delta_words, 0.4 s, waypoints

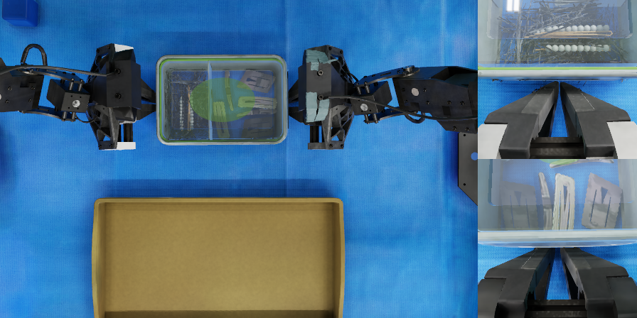R 91 680 87, -68 74 -1, -1 1 100, 0. L -118 678 88, 67 74 1, 2 -1 -100, 0. Camera 699, 2 100 0, 100 -2 0

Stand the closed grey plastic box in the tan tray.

R left 13 up 8 away 2 tipaway 1 tipleft 1 L right 12 up 8 tipaway 1 tipright 1
